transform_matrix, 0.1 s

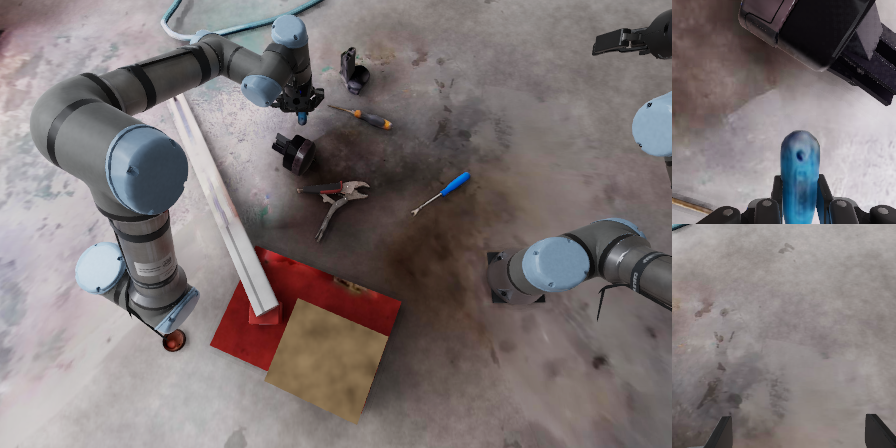R 372 -554 431, 48 2 -88, 0 -100 -2, 88. L 477 80 60, 0 0 -100, -3 100 0, 25. Camera -143 -21 1060, 27 0 -96, -1 -100 -1
right matrix: 0.875 0.002 0.484 0.372 -0.008 -1.000 0.018 -0.554 0.484 -0.020 -0.875 0.431; gripper: 0.088
left matrix: -1.000 -0.028 0.000 0.477 -0.028 1.000 0.004 0.080 0.000 0.004 -1.000 0.060; gripper: 0.025

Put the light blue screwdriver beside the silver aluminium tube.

left matrix: -1.000 -0.005 0.000 0.473 -0.005 1.000 0.004 0.092 0.000 0.004 -1.000 0.051; gripper: 0.000
